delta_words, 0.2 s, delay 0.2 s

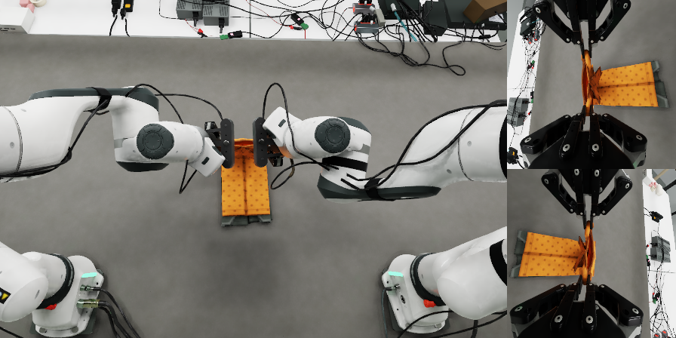R 62 817 423, -31 87 39, -7 -43 90, 13. L -75 821 418, 28 87 41, 4 41 -91, 12. Camera 1023, 3 92 39, 100 -3 0

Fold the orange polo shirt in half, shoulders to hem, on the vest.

R right 2 down 26 near 38 tipaway 2 cw 2 tipleft 1 close 13 L right 12 down 25 near 42 tipaway 2 cw 1 tipright 1 close 12
